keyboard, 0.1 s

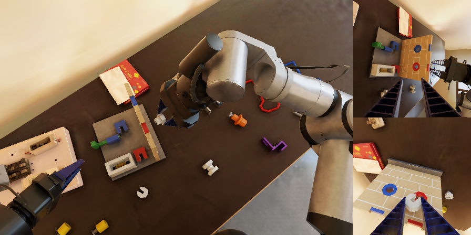R -36 656 245, -42 91 2, 52 25 -82, 30. L -228 595 103, 39 52 76, 46 -82 33, 37. Camera 810, 0 94 35, 100 0 0

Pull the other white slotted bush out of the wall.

R> d11 r7 s16 i3 q3 j1 x30
